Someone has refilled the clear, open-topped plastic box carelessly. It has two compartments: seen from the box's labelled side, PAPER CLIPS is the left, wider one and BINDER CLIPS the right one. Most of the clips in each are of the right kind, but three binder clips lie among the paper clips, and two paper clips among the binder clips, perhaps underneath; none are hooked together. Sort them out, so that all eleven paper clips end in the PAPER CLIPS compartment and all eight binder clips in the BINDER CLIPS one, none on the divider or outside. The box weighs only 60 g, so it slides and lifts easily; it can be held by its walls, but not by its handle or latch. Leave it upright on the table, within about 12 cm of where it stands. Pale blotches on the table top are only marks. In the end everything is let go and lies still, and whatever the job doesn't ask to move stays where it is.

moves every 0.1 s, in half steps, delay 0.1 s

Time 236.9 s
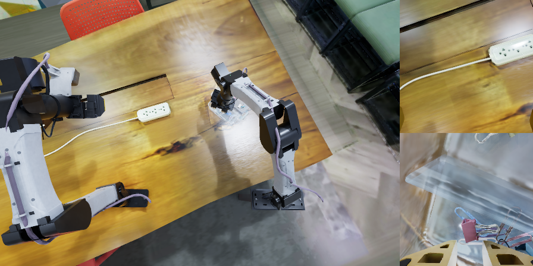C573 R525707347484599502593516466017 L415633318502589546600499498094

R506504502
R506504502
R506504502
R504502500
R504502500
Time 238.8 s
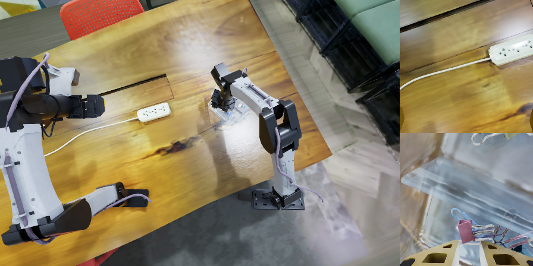C573 R526707348487599503593513467010 L415633318502589546600499498094

R499518497496502500495
R497518498494502501495
R495520497
R495520497
R487478513506502506500
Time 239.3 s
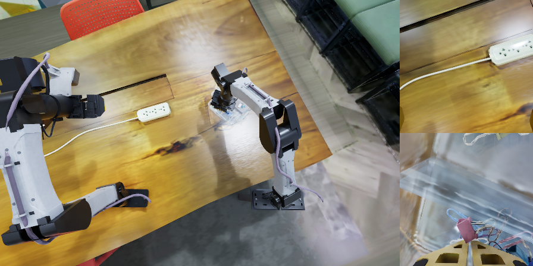C573 R527707347488599502593512466000 L415633318502589546600499498094

R480436528516502512500
R480416532517502513500
R477398533517502513500
R480384528517502513500
R482382521516502512500
R487392509512502510500
R490398501510502511500
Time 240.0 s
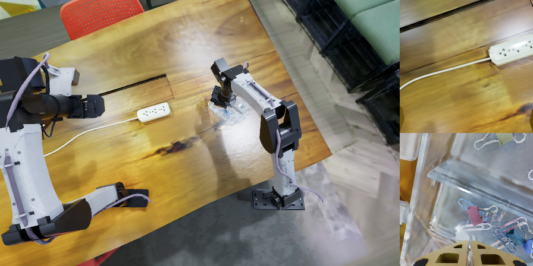C573 R527700349488599502593512466000 L415633318502589546600499498094

R489424502508502510500
R485442509510502511500
R484454514510502511500
R484460511508502510500
R485466509508502510500
R485472509506502509500
R486478508505502508500
R487484506505502508500
R487486506503502507500
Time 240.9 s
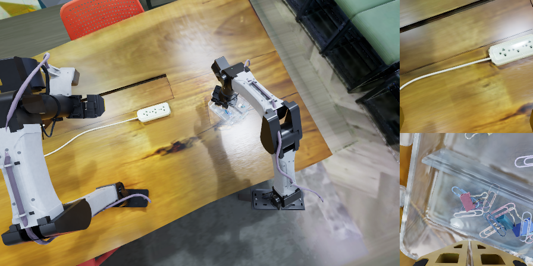C573 R527699347489599501594510466000 L415633318502589546600499498094

R489486502502502508500
R489486502502502508500
R487484501502502508500
R487482501502502508500
R487482501502502508500
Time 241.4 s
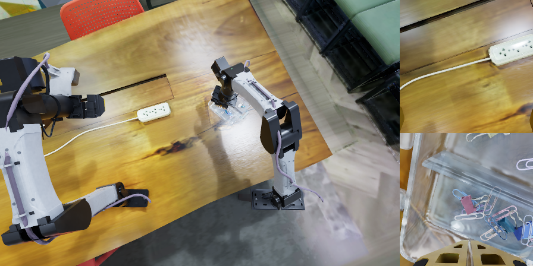C573 R527699347490599501593510466000 L415633318502589546600499498094

R487482501502502508500
R487482501502502508500
R489482502502502508500
R489482502503500507500
R492482502
R492482502
R492482502
R492484502
R492482502
R492482502
R492482502
R492482502
R492482502
R499482509501514506508
R505482518502528504508
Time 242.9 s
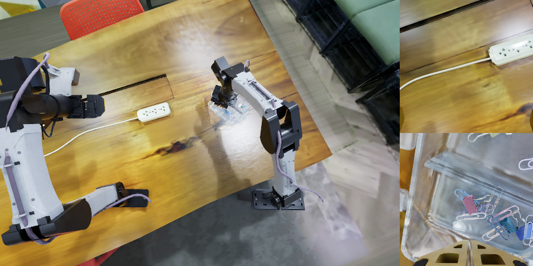C573 R527699348489599501593511464001 L415633318502589546600499498094

R507478526504538505511
R503474533507542504506
R500476533507544504509
R500480531507544504506
R504488527503546502509
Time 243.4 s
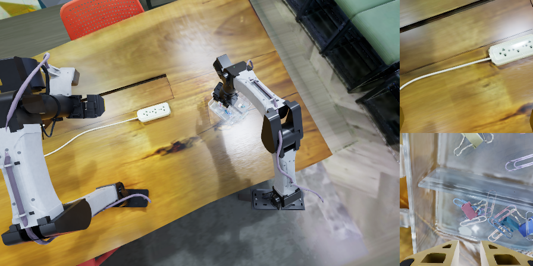C573 R528698350487599503583512446016 L415633318502589546600499498094

R508492524503546499507
R511502516501534498500
R512516508499520494500
R504526500499510494500
R498534496499502494500
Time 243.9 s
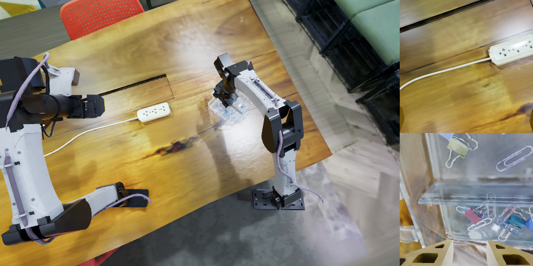C573 R528698352487599506570514429023 L415633318502589546600499498094

R496540491497500493500
R498540489497498493500
R502540489497500493500
R502538489497498493500
R502532489495498492500
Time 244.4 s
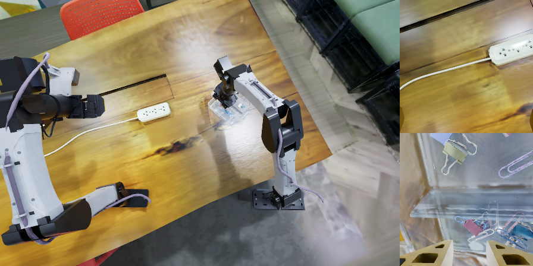C573 R528702352487599506569514429023 L415633318502589546600499498094

R502532494497498493500
R500534496497498493500
R502534494497498493500
R501528491497498493500
R501524491497498493500
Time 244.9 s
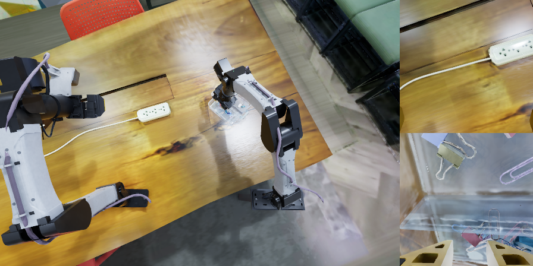C573 R528704352487599506569514429023 L415633318502589546600499498094

R502520494497498493500
R502518494497498493500
R502518494497498493500
R502518494497498493500
R502518494497498493500
R502518494497498493500
R500514496499498494500
R498506496
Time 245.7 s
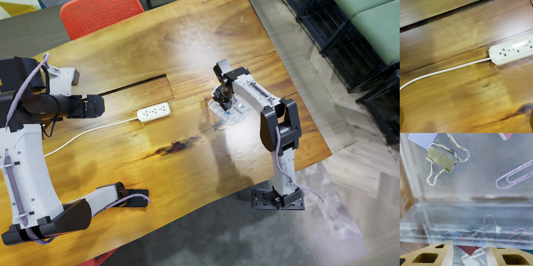C573 R528706352488599505569512429024 L415633318502589546600499498094

R498504496
R498504496
R498504496
R498504496
R498504496
R498504496
R498504496
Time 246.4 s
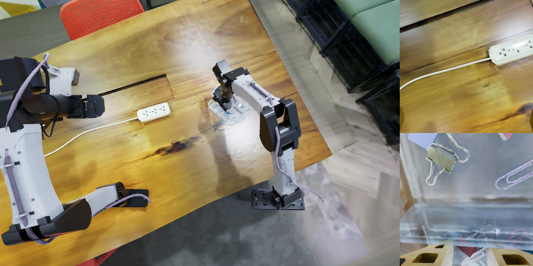C573 R528706352490599506569512429024 L415633318502589546600499498094

R498504496
R498504496
R498504496
R499504497
R499504497
R499504497
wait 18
R497502501
R494504501
R494506501
R496506500
R496510500
R497514498498500499500
R497516498497500498495
R497518498497500498495
R497518498497500498495
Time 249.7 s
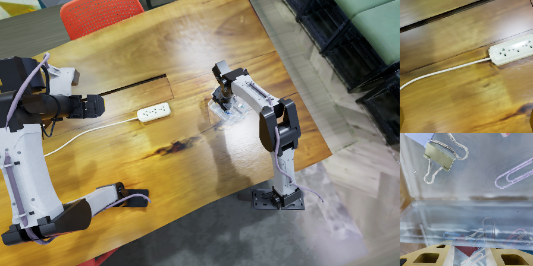C573 R528707351490599505570511429020 L415633318502589546600499498094

R496518500497500498495
R496520500496500500495
R496520500497500501495
R496520500498500499495
R496522500498500499495
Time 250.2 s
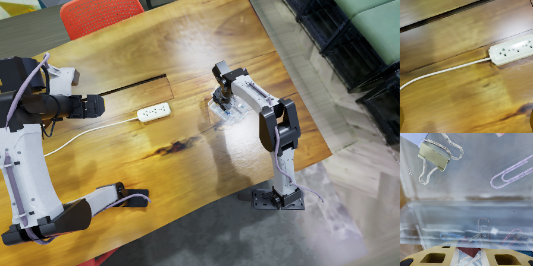C573 R528707351490599505570510429015 L415633318502589546600499498094

R489480514507500504495
R482436529518500509508
R480418532520500510500
R479400534521500511500
R481382533520500510500
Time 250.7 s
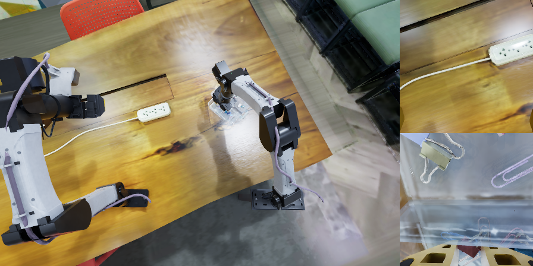C573 R528706351490599505570511430015 L415633318502589546600499498094

R486372534520502510500
R493382526518502509500
R499396513515502507500
R499422513513502506500
R493436522516502508500
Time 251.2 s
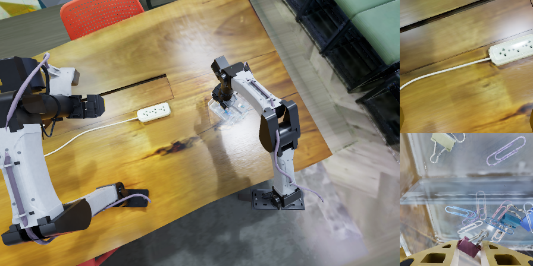C573 R528700349491600501571507429015 L415633318502589546600499498094

R493444526516502508500
R493450522515502507500
R493456522513502506500
R494462520513502506500
R494468520511502505500
R495472518510502504500
R496476517510502504500
R496476517510502504500
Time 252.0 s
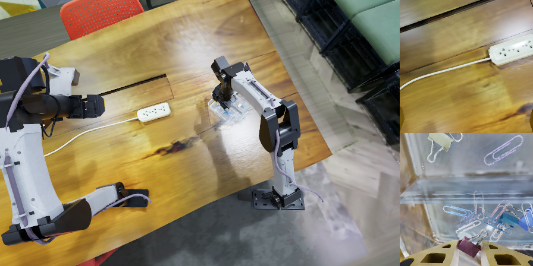C573 R528700349491600501570507429015 L415633318502589546600499498094

R496474517508502503500
R496472517508502503500
R496472517510502504500
R495470518510502504500
R496470517510502504500
R496470517510502504500
R496470517510502504500
R496470517510502504500
R496470517510502504500
R496470517510502504500
R496470517510502504500
R496472517508502503500
R514448519510500506506
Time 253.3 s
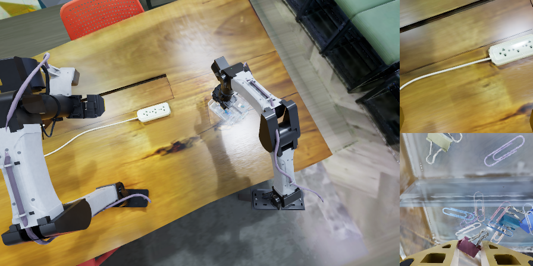C573 R528700350491600502570508429015 L415633318502589546600499498094

R533428519511500509500
R557446522508496498500
R578470533507494485500
R570492532505494482500
R577504528503492476500
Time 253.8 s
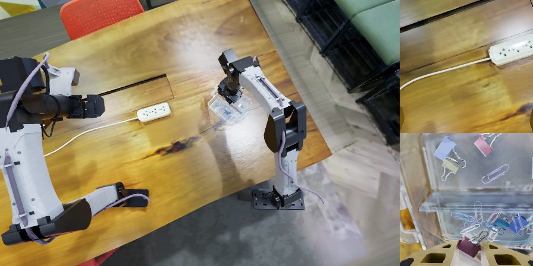C573 R535693354492599507570511430015 L415633318502589546600499498094

R588514522501490472500
R592542516497492472500
R585562511494492472500
R560578498491494477500
R541586491489494484500
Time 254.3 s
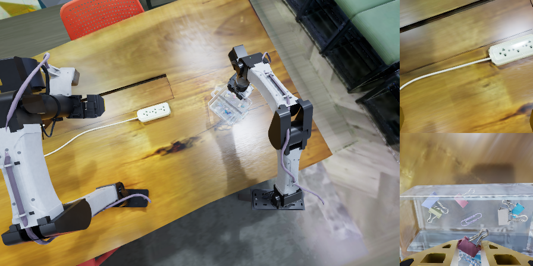C573 R547695358503599510573505432015 L415633318502589546600499498094

R530576486489496488500
R526564486490498489500
R525550487492498490514
R524540489491498492507
R524534489491498492500
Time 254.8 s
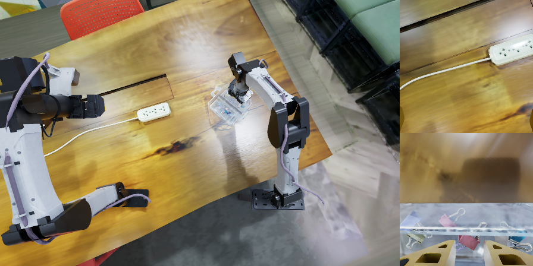C573 R547702358504599509574503433025 L415633318502589546600499498094

R523532491491498492500
R523532491491500492500
R523532491491500492500
R523530491491500492500
R522516495494500494500
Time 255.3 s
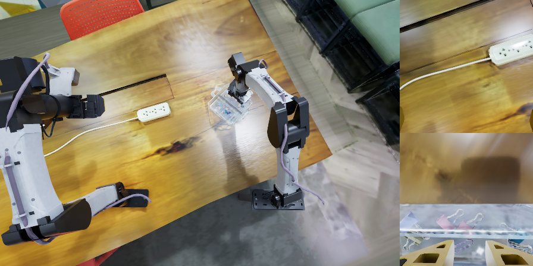C573 R547703358505600509574503433022 L415633318502589546600499498094

R519504500497500493500
R518476502500500496500
R517446506505500496500
R507426507507500497500
R500410507508500498500
R485438505497494508507
R475470503486486515507
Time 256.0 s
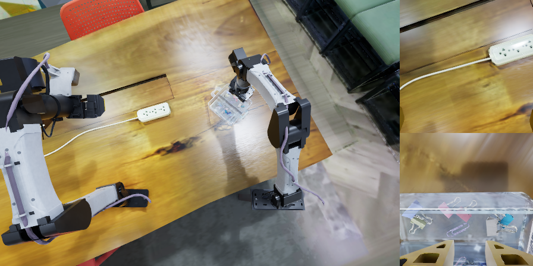C573 R548693357505600507574501433025 L415633318502589546600499498094

R478496500486488515500
R472526496481486514506
R471532486481484512506
R468524491484486514500
R478516493489488510500
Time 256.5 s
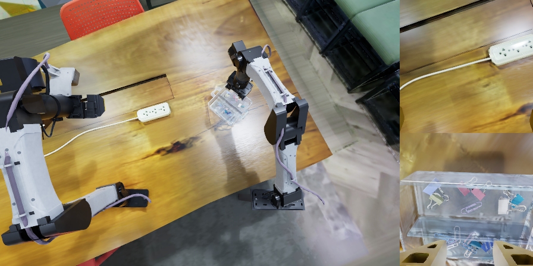C573 R543691357496600500578503438033 L415633318502589546600499498094

R486522496492492505500
R494528494491496499500
R499536494490498496500
R500538496492500495500
R503538495493500493500
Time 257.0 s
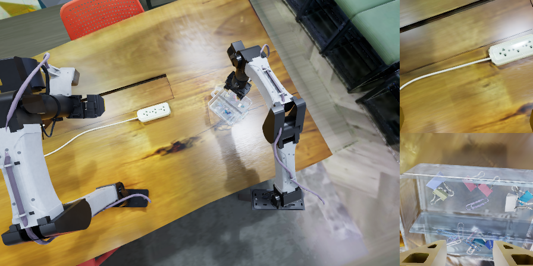C573 R542693357495600498579503439034 L415633318502589546600499498094

R504532493493502493500
R504530493494500494500
R506530494494500494500
R507530493493500493500
R508530488493500493500
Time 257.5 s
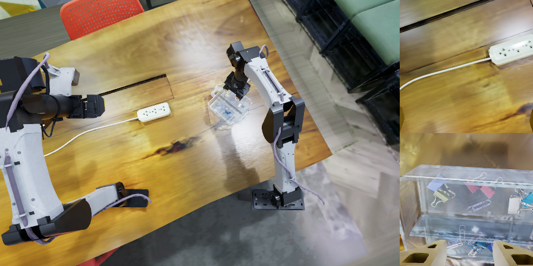C573 R541693358494600499579503438034 L415633318502589546600499498094

R508530488493500493500
R508530488491500492500
R506526490493498493500
R508526491493498493500
R508526491493498493500
R508526491493498493500
R508526491493498493500
R508526491493498493500
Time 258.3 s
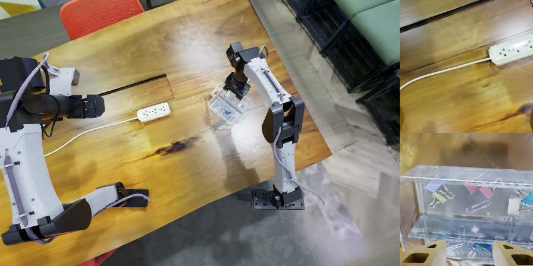C573 R541694357495600498578503438034 L415633318502589546600499498094

R505522492493498496500
R504516493495500497500
R503508495
R502506494
R500506496
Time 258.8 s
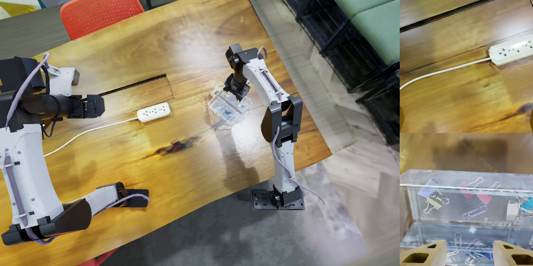C573 R542696357497600496579500438034 L415633318502589546600499498094

R502506494
R502506494
R503506495
R502506494
R502506494
R502506494
R502506494
R502506494
R502504497
R502504497
R501504498
R502488501506510499500
R504474505510522499500
R507476504511532498500
R505470510514538497500
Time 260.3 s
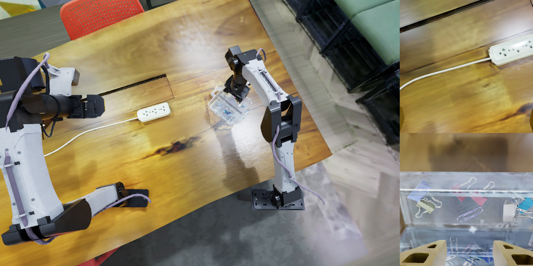C573 R542699356499600496574498433034 L415633318502589546600499498094

R505476508511530498500
R501486506510520499500
R501498506507510500500
R501504503504506500500
R501506503
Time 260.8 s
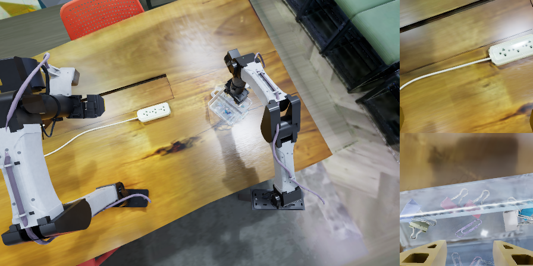C573 R543702357501600497566497425034 L415633318502589546600499498094

R500510500502502501500
R501502498
R501502503
R502508501
R501510498
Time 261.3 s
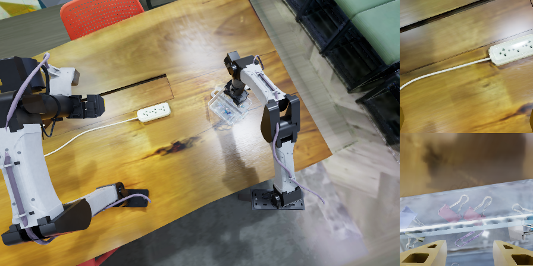C573 R543705356501600497565497424034 L415633318502589546600499498094

R501506498
R501504503
R500506504
R500508504
R500508500
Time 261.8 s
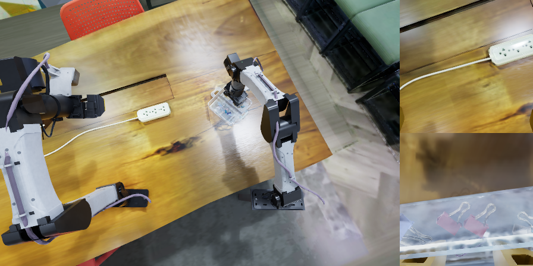C573 R543707357501600498565498424034 L415633318502589546600499498094

R502506501
R501504498
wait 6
R499504502
R498504503502504501500
R498504503
R499506502
R500512500498502499500
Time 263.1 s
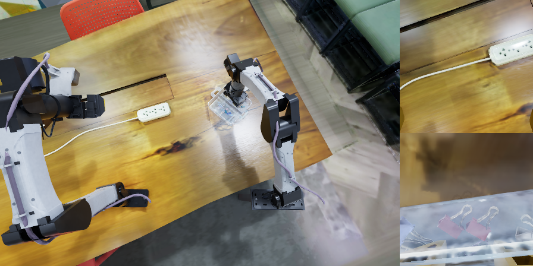C573 R543708357501600498565498424034 L415633318502589546600499498094

R499518497
R499520497497500498495
R500522496496500500495
R502522494494500498495
R503522492494500498495
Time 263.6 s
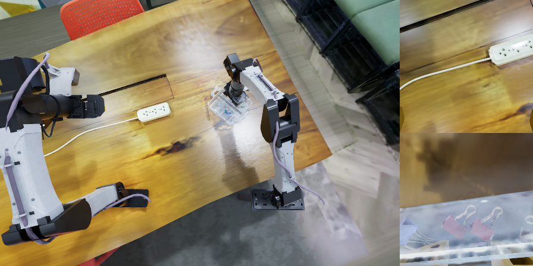C573 R542708357500600499564499424029 L415633318502589546600499498094

R503522492494500498495
R504524490492500497495
R504524490492500497495
R504524490492500497495
R504526490492500497495
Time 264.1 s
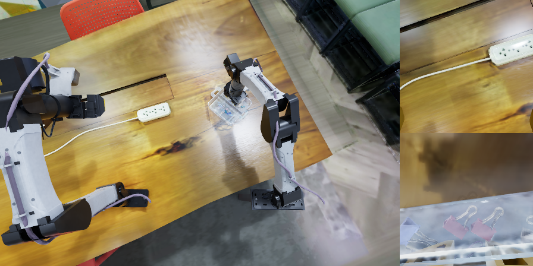C573 R542708358500600499564499424020 L415633318502589546600499498094

R504526490492500497495
R504526490492500497495
R504526490492500497495
R504528490492500497495
R504528490492500497495
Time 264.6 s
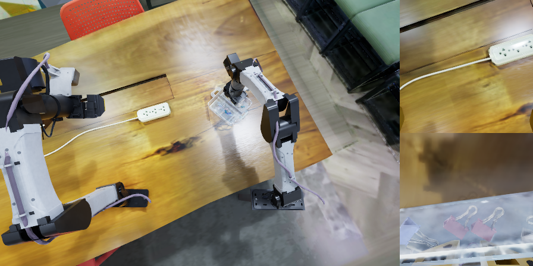C573 R542708358500600499564499424012 L415633318502589546600499498094

R504528490492500497495
R504528490492500497495
R498484506503500502495
R491438522516500505495
R490418527517500506508
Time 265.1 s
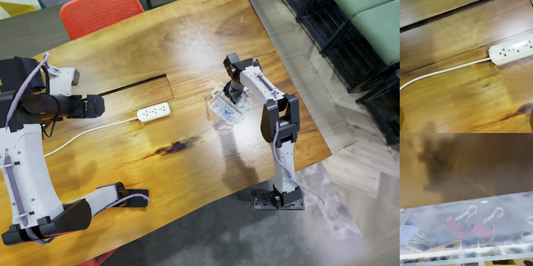C573 R542708358500600499564499424010 L415633318502589546600499498094

R490400531519500507500
R489402529516500505500
R492418521510500504500
R497412508510500504500
R500410496510500504500
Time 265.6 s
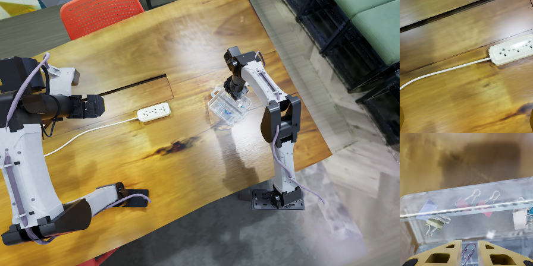C573 R542699359500600500564500423010 L415633318502589546600499498094

R499436497508500503500
R497450508511500505500
R494458513511500505500
R495464511510500504500
R496470510510500504500
R496474510508500503500
R497480508506500502500
R497486508
R497488508503500502500
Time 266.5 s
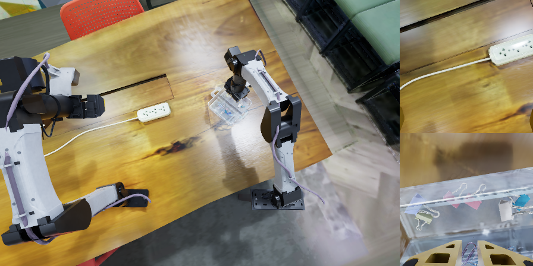C573 R543698356501600496564496423010 L415633318502589546600499498094

R497488505
R497484505
R496476510508500503500
R497472508508500503500
R497472508508500503500
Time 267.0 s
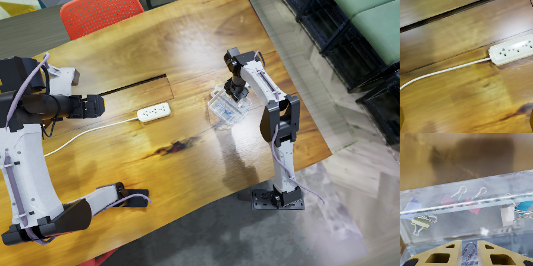C573 R543700356502600495564495423010 L415633318502589546600499498094

R497474508508500503500
R497472508508500503500
R497472508508500503500
R497472508508500503500
R497470508508500503500
R497470508508500503500
R497470508508500503500
R497472508508500503500
R484440506513500506506
R469408504519500507500
R447418490517500506500
R430428479517498506500
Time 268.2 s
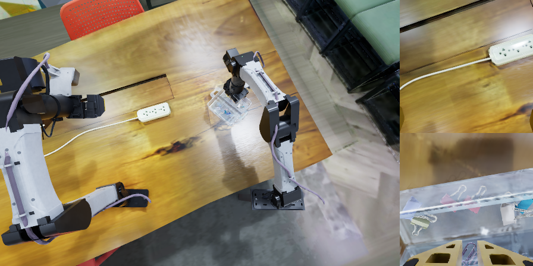C573 R540699355502600495564495423008 L415633318502589546600499498094

R423440472515500507506
R429456467510502506506
R448488477508504505500
R500500500500500500506
R500500500
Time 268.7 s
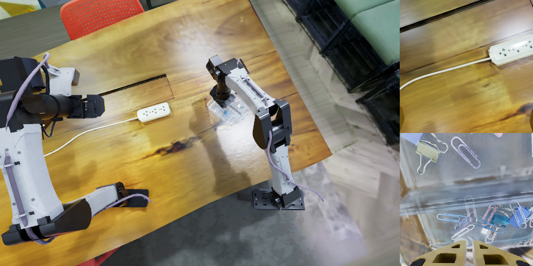C573 R528700348502600496566495425001 L415633318502589546600499498094

R497490508503500502506
R495490511
R496486510
R498488511
R504464517507498504526
R509442523507498504526
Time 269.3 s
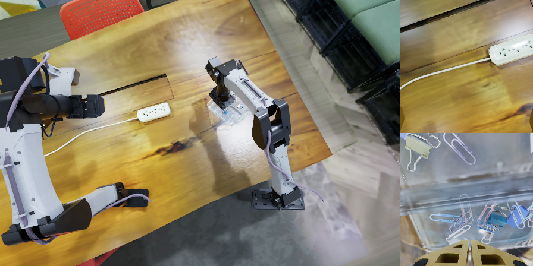C573 R528701347503600495566494425012 L415633318502589546600499498094

R523438538509488508512
R538446552510476511500
R554466553507470511500
R553478548505466510500
R535482534505470508500
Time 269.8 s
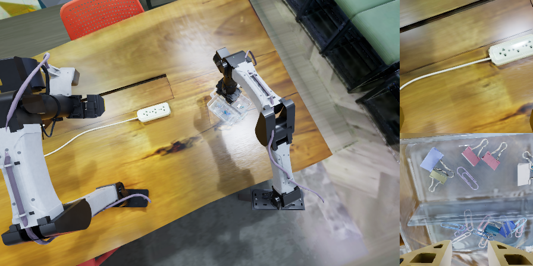C573 R536695354501600497573497432026 L415633318502589546600499498094

R524480529505472508500
R518478528506476509500
R518478528506480509500
R512484522506488506500
R502490515504492505500
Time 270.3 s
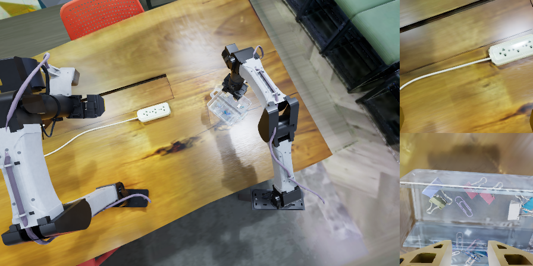C573 R541696358500600497581498441026 L415633318502589546600499498094

R495494511504496505500
R492496509505498503500
R491496506
R492498505503498502500
R497496501
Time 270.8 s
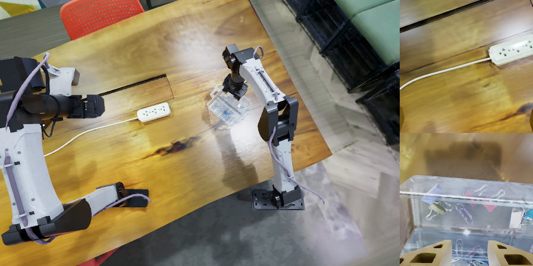C573 R541698358500600497581498442026 L415633318502589546600499498094

R498494503
R498492503
R498490503
R497490505
R498490503
R498490503
R498490503
R497490505
R497490505
R497490505
R497490505
R497490505
R493502503503498499500
R489516502
